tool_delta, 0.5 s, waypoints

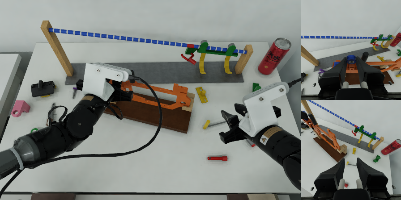R 197 501 251, -25 60 76, 91 -12 40, 31. L -104 494 361, 25 38 89, 96 1 -27, 24. Camera 705, -1 87 50, 100 1 0

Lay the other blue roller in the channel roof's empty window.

R500500500500500500499 L492502502499501501494
